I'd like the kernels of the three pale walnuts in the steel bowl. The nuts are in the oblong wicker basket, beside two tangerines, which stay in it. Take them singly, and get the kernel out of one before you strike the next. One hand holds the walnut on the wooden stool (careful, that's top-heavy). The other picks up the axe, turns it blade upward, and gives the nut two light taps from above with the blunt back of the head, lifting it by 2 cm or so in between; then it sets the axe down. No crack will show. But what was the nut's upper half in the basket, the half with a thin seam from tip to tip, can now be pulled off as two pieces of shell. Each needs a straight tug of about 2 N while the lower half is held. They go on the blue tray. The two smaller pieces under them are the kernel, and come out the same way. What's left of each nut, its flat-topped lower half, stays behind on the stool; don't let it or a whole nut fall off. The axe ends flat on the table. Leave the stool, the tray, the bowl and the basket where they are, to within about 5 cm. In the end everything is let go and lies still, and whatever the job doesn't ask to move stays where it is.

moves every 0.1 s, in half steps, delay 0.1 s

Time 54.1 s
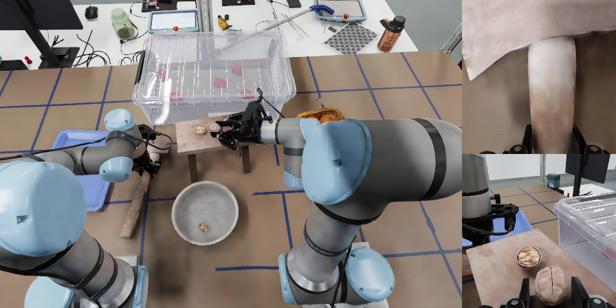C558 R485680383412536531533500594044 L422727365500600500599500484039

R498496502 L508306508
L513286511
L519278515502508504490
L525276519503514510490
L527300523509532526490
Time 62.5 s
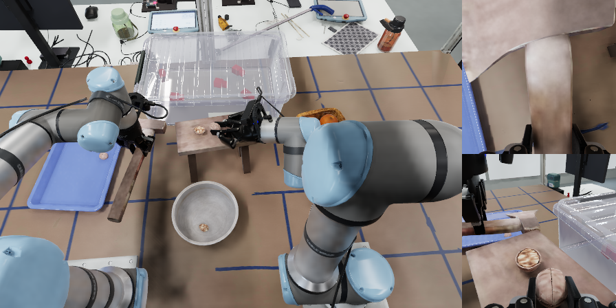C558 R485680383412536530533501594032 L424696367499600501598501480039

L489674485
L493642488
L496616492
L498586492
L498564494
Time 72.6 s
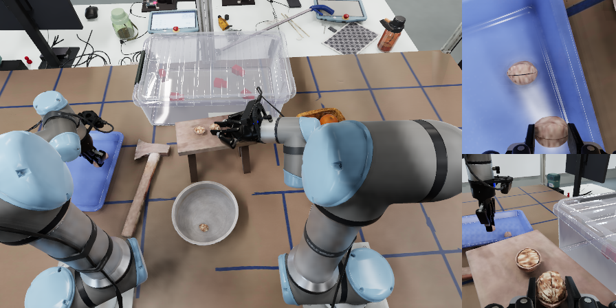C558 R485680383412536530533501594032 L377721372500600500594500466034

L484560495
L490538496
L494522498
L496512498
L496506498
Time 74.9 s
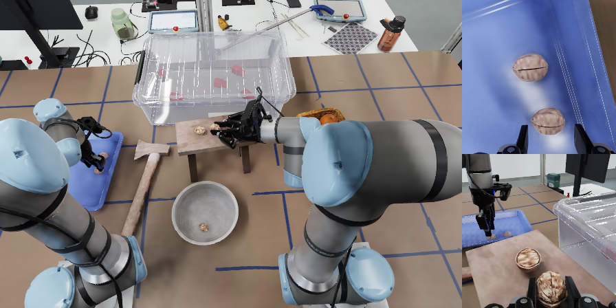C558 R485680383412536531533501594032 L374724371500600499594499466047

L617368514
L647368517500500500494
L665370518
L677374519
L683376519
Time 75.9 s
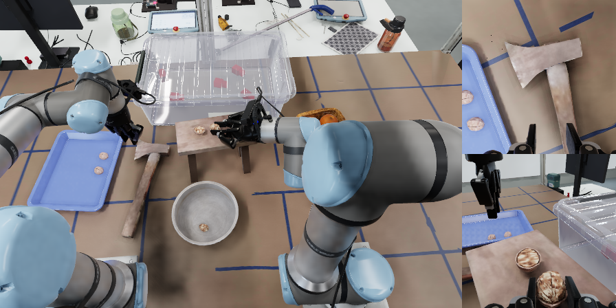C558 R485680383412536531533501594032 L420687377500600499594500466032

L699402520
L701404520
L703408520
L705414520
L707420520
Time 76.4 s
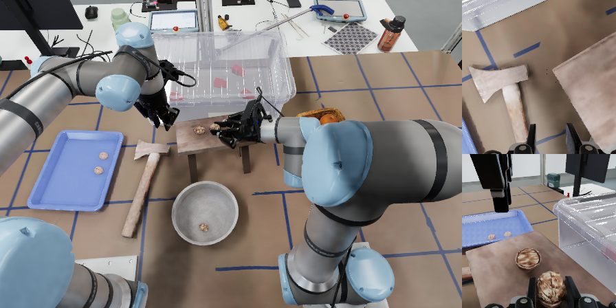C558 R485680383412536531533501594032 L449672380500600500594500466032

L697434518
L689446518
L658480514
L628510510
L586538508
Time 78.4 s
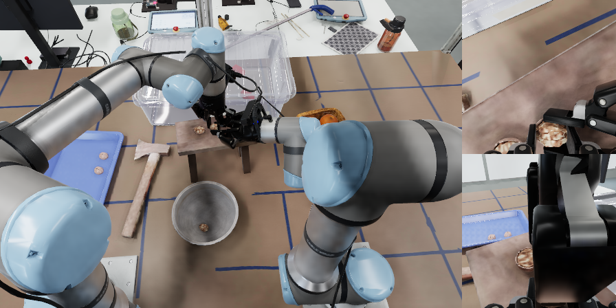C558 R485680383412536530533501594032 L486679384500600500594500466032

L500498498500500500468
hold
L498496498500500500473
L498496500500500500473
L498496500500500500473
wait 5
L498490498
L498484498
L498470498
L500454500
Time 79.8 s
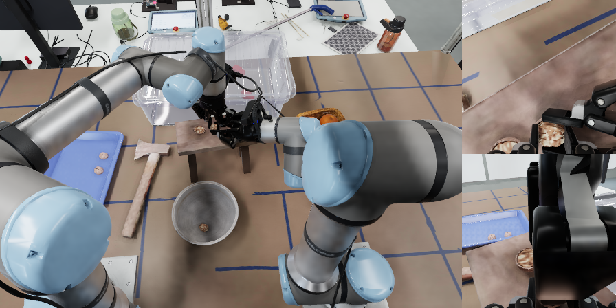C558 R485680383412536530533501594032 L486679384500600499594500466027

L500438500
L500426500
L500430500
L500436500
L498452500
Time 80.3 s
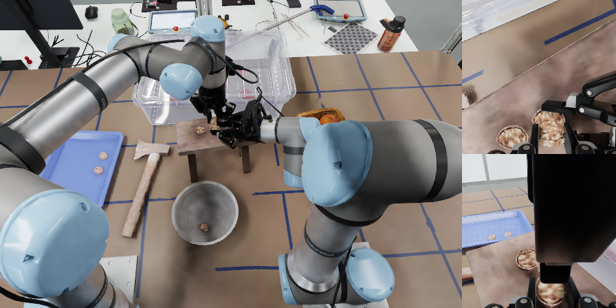C558 R485680383412536530533501594032 L486672384500600499594500466027

L498466500
L498478500
L498484500
L498488500
L498492500
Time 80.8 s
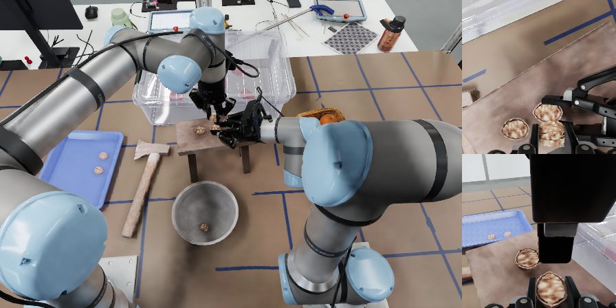C558 R485680383412536531533501594032 L486667384500600499594500466027

L500494500
L500496500
L500496500
L500496502
L500496500
L500496500
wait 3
R502500500500500500515
R502500500500500500515
R502500500500500500515
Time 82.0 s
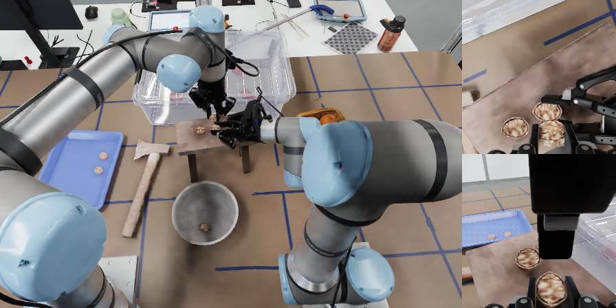C558 R485680383412536530533501594032 L486667384500600499594500466027

R502500500500500500515
R528488491500500500515
R555478481
R587466474500502498500 L497496484
R612456468 L494494466
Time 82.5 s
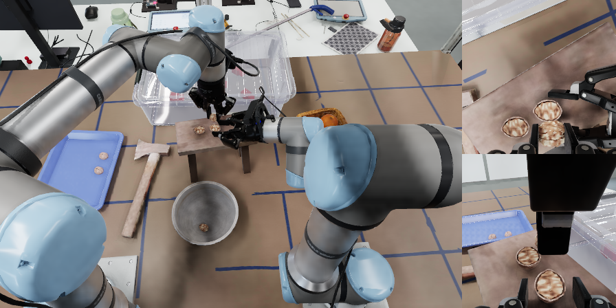C558 R488679382412536530533501594046 L486666384500600500594500466027

R643466481495512486500 L490514427
R669480492489520475500 L485536391
R688502509480534459500 L483564361
R701522520471546444500 L480586339
R709538531463554436500 L479604327
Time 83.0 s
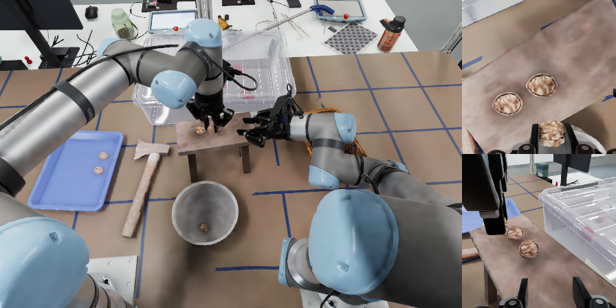C558 R510675381418546536540501591046 L485669372500600500594500466027

R712546537455558432500 L479614323
R714554543449562431500 L479620323
R716558545445562433500 L479620327
R714560549441564437500 L480612341
R714564551437564439500 L481604355
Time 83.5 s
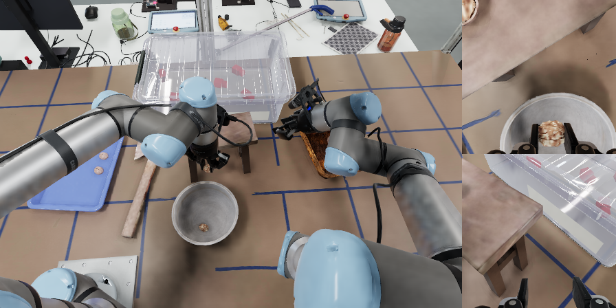C558 R541682387451578540566502575046 L482685346500600500594500466027

R710568551433564445500 L484588379
R708570550429562446500 L487576397
R696572550432558455500 L490558423
R686572549436552463500 L493544442
R664568544449540471500 L496530462
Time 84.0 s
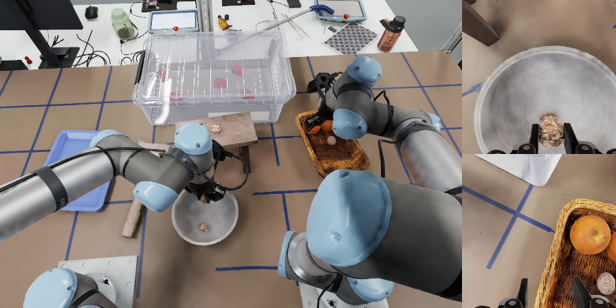C558 R572692395487597519587502549046 L479698329500600500594500466027

R646564541461532480500 L497518476
R616554534475520487500 L499512486
R591548527484512493500 L500506492
R565538519492508496500 L500504496
R547532514496504498500
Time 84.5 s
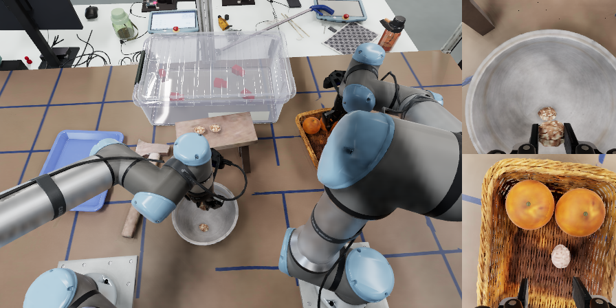C558 R592701400498600501594501535046 L479701325500600500594500466027

R531522512
R520514507
R512508507
R506504504
R504502504
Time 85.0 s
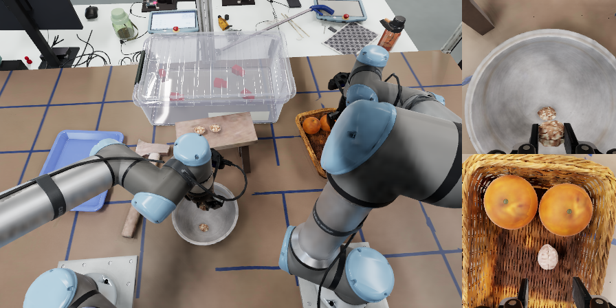C558 R596704401499600499594501533046 L479701325500600500594500466027

R504502502
R504500502
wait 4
R500528502 L500528500
R500554502500496500500 L500554500
R500584500 L500590500
R498606498500492500500 L500616500
R498608498500494500500 L500622500
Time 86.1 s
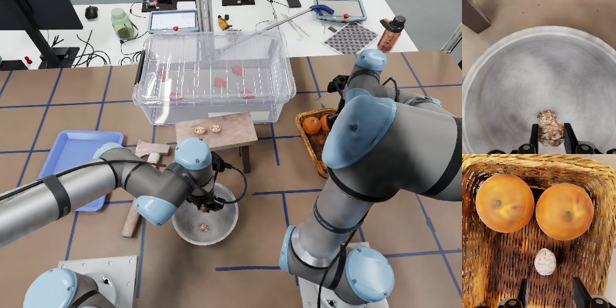C558 R597709402499600500594501534046 L479706325500600500594500466027

R498602498 L498622500
R498584496 L498604500
R496566496 L498588500
R496550496 L498568500
R496538496 L498554500
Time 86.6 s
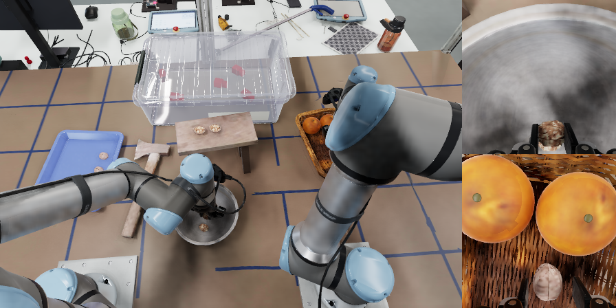C558 R597723402499600500593501536046 L479723325500600500594500466027

R496526498 L498536500500500500515
R498518498 L498522500500500500515
R498510498498500500460 L500512500500500500515
R498506498498500500460 L500506500500500500515
R498504498498500500460 L500502500500500500514
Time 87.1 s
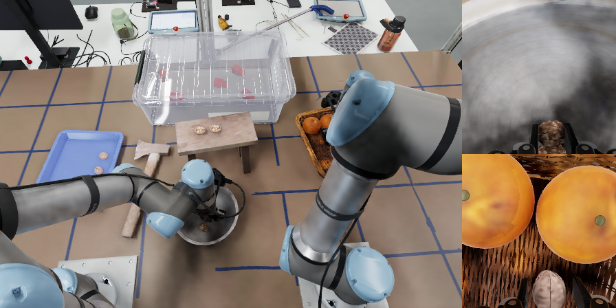C558 R597727402499600500593501536046 L479728325500600500594500466034

R496502498
R496500498500500500461
R496500498500500500469
R498500498500500500469
R498500498500500500469
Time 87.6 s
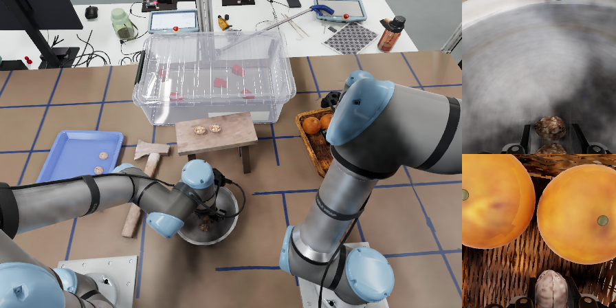C558 R597727402500600499593501536032 L479728325500600500594500466042

R498468498 L500468500
R498434498 L500434500
R490400498 L498396504500500500518
R482376497500498500490 L496366506502498500518
R440364491500490500490 L465362528502496500518
R403358483500482500490 L433364549502494500518
R361360477502470500490 L390390579500490500509
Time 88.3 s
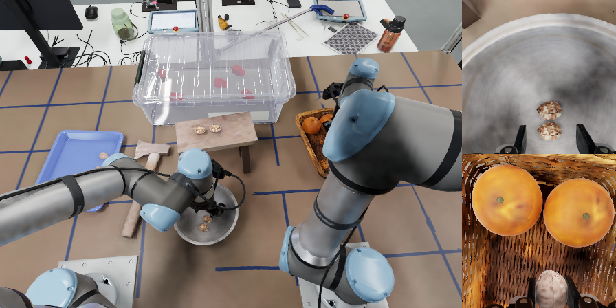C558 R594713401500600499593501537032 L478714326500600500594500467055

R333366472502460500490 L359414601500486500500
R313374467502452500490 L334442618500482500500
R304382464500446500490 L321462627500480500500
R296390462500444500490 L315480631502480500500
R292396462500444500490 L313492631502480500500
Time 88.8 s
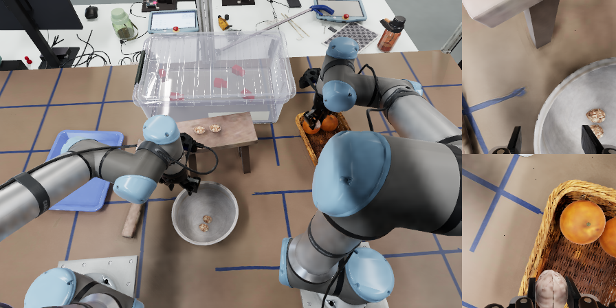C558 R570694398500600499583501555032 L458702341500600499596500474060

R288402461500444500490 L324500621502482500500
R286406459500444500490 L336506614500484500500
R282414459500444500490 L361508597500488500500
R280418459500444502490 L382510582500492500500
R284430459500448502490 L411508562
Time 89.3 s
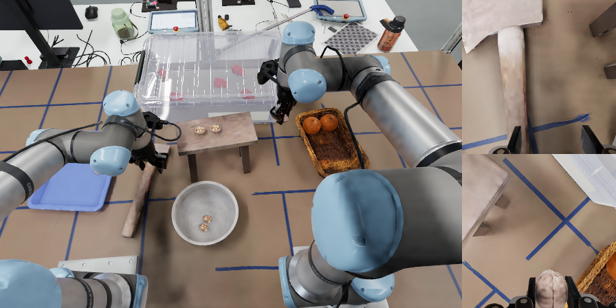C558 R538680392500600499564501577032 L433702358500600500598500482060

R286444459500454500490 L432506547
R308470464500466500490 L456504530
R329494467500476500490 L473502519
R377520476500486500490 L485500511
R419540484500492500490 L492500508
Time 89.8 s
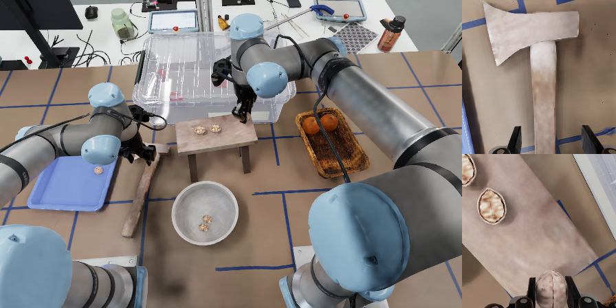C558 R508673387500600499546501589032 L423704364501600500599499484060

R452536492 L496500506
R474528495 L498500504
R488518495
R494510498
R498506498
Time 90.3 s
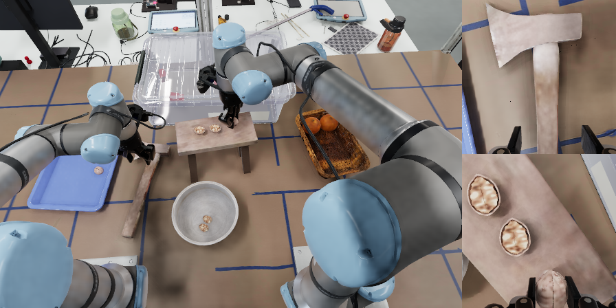C558 R501677386500600499543501590032 L422704365501600500599499484060

R498504498
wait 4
R500514498 L500528500
R500524500 L500558502
R500528500 L502594502
R500528500 L502622500
R500522500 L502626500
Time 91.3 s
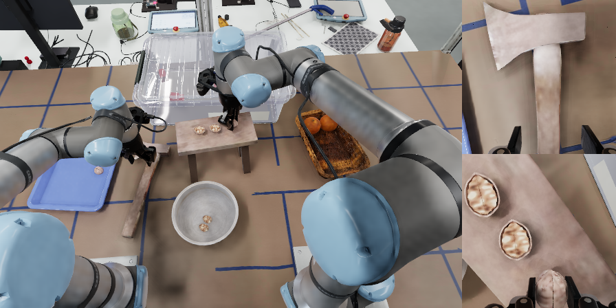C558 R500679385500600499543501590032 L422709366500600500599500484060

R500514500 L502622498
R500508500500500500514 L502600498
R500502500500500500512 L502580496
R500502500500500500512 L502560496
R500502500500500500512 L502546496
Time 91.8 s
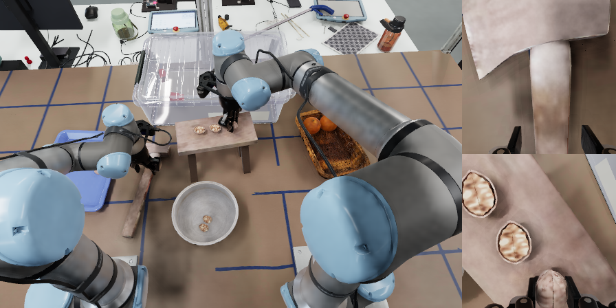C558 R500681385500600499543501590032 L422725366500600500599500484060

R500500500505500514512 L500530496
R500498502513500527500 L500520496
R498494502522500547500 L500512498
R498490502531500562500 L500506498
R498490502536500574500 L500504498500498500460
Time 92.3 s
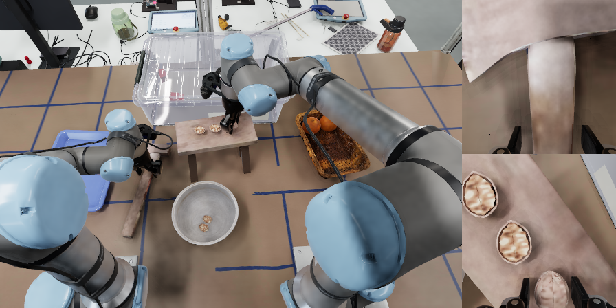C558 R500682385490599503543501590043 L423730366500600500599500484060

R496488502540500580500 L500502498500498500460
R496488502542500582500 L500502498500498500460
R498488502542500584500
R498488502542500584500 L500500496500500500460
R500488500542500584500 L500500496500500500461
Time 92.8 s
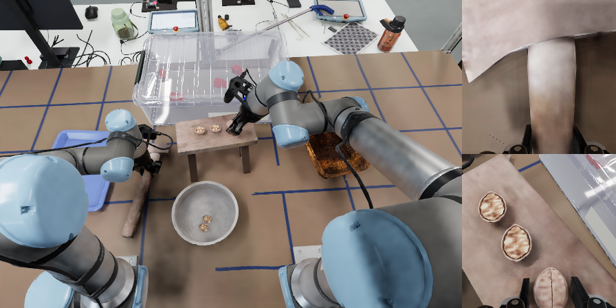C558 R499682386452585521543502590043 L423730366500600500599500485039

R500488498540500580500 L500500496500500500461
R500490496538500576500 L500500496498500500461
R500492496533500566500 L500500496
R502494494529500556500 L500500498
R502494494522500543500
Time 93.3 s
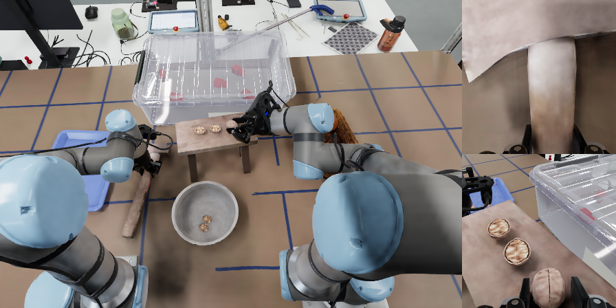C558 R499681387423553536543501590043 L423730366500600500599500485039

R502496494516500531500
R502496496511500521500
R502498498505500512500
R502498500504500506500
hold
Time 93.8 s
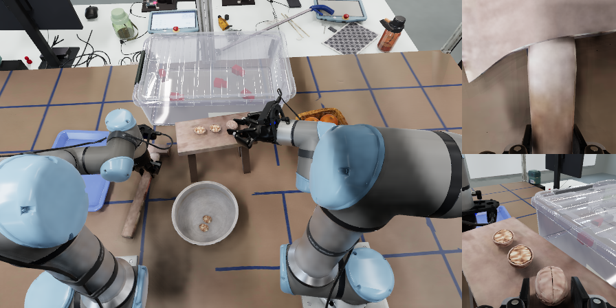C558 R499681386416537540543501590043 L423730366500600500599500485039

hold
hold
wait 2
R500498502 L500468500
R498496504 L500436500
R498496502 L502386500
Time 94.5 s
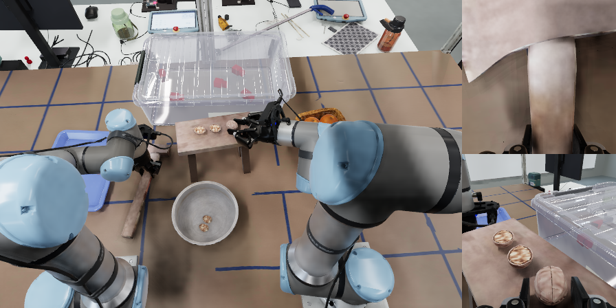C558 R499681386416536540543501590043 L423729366500600499599499485039

R498496502 L504342502
R498496502 L510312504
L516292505
L526284507502502502490
L534278510504504504490
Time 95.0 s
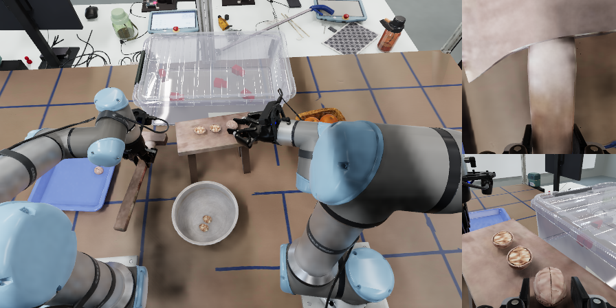C558 R499680386416536540543501590043 L423707366500600499599499485039

L539292512509520522490
L543308514514536541490
L543334516521550559490
L543354518527560569490
R500500500500500500460 L547370522534566574490
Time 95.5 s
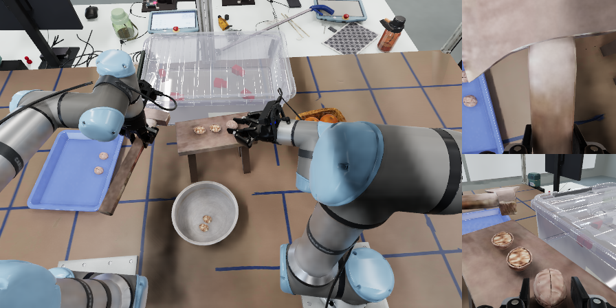C558 R499680386416536540543501590043 L429678368486599504595514473039

R500500500500500500460 L551380525540568574490
R500502500500500500460 L559388529549570571490
L565394529553570569490
R500502500500500500464 L571402530559568565490
R500500500500500500469 L577408530563568561490
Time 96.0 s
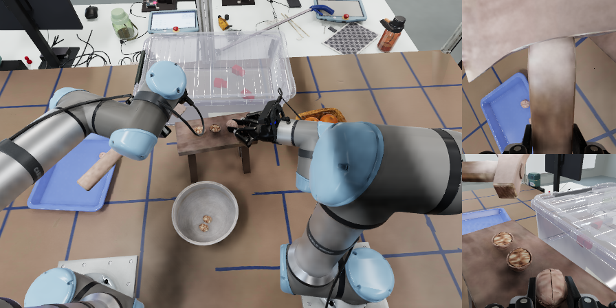C558 R499680386416536540543500590032 L437661373457584534568555451039

R500500500500500500469 L584418532567568555490
R500502500500500500469 L590428533572568552490
L583444528566558541490
L573458522558550533490
L565470515553542527490
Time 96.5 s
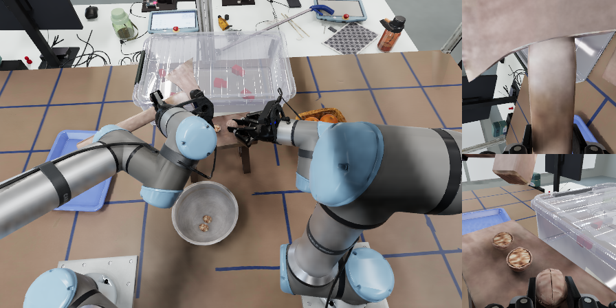C558 R499680386416536540543500590032 L450650379457553574531585457039

L559478513547538522490
L557488515543534516490
L557498515541532514490
L559504517539530512490
L561510517540530510490
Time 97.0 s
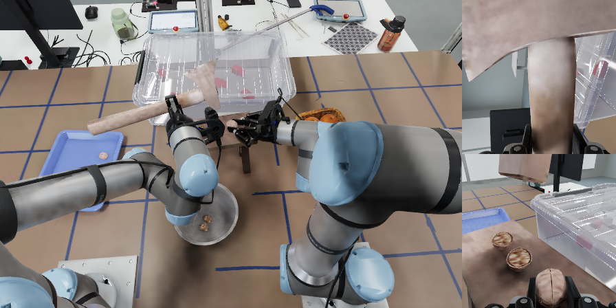C558 R499680386416536540543500590032 L459647382470528591514596475039

L561534517534526508490
L561558519530522505490
L545566514520516503490
L532568508514510503490
L518550503508506502490
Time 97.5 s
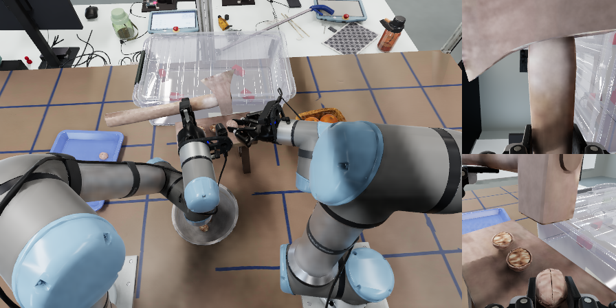C558 R499680386416536540543500590032 L468653385481512597508599489039

L510532501
L504516500
L502506500
hold
hold
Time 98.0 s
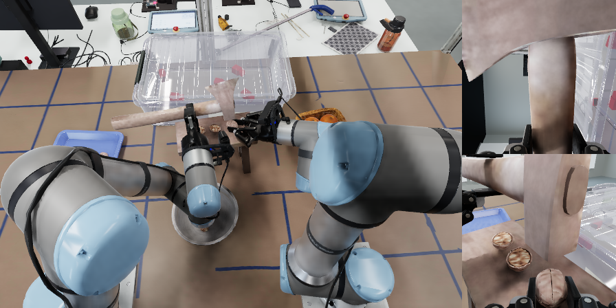C558 R499680386416536540543500590032 L469658385482510598507599492039

hold
hold
L502542498
L504586498
L504570498
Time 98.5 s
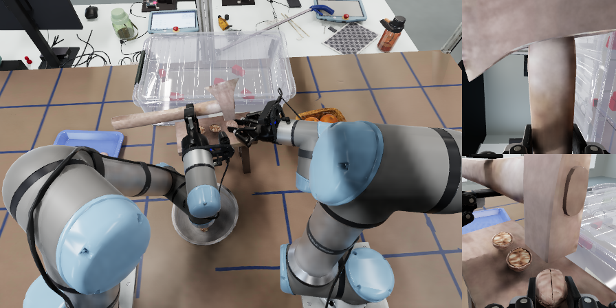C558 R499680386416536540543500590032 L470659385483509598507599492039

L502542498
L500484498
L502440498
L502438498
L500446498
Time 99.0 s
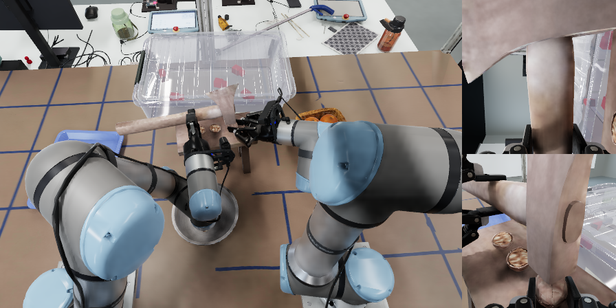C558 R499680386416536540543500590032 L470663385483509598507599492039

L500512498
L500576498
L500568498
L500546498
L500486498
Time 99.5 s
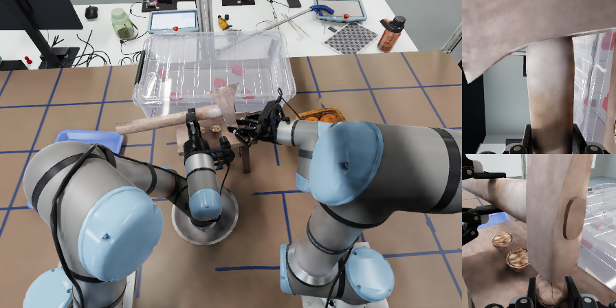C558 R499680386416536540543500590032 L470665385483509598507599492039

L500438498
L500436498
L500442498
L500462498
L500478498
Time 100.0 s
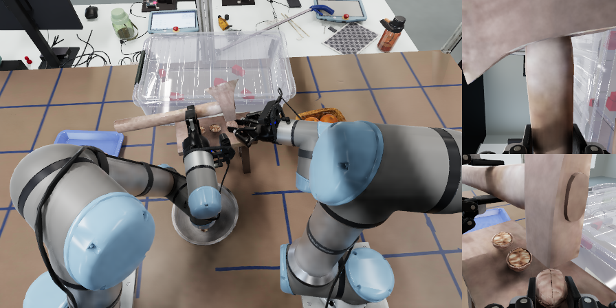C558 R499680386416536540543500590032 L470660385483509598507599492039

L500488498
L500492500
L500496500
hold
hold
